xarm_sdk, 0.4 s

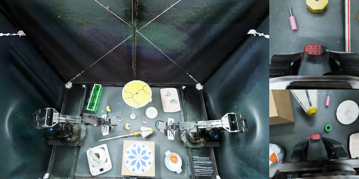R 19 -237 53, 5 40 -91, 99 -11 0, 40. L 46 171 45, 4 -41 -91, -99 -14 2, 40. Camera -204 -2 1250, 43 0 -90, 1 -100 1
right.set_servo_cartesian([19.2, -236.6, 52.5, 179.9, -24.0, 83.6])
right.set_gripper_position(511)
left.set_servo_cartesian([46.2, 170.7, 45.0, 178.7, -24.1, -81.2])
left.set_gripper_position(504)

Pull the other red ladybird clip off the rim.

right.set_servo_cartesian([17.6, -238.8, 42.8, 179.7, -23.7, 83.8])
right.set_gripper_position(0)
left.set_servo_cartesian([42.9, 173.5, 38.9, 178.4, -23.1, -81.5])
left.set_gripper_position(0)
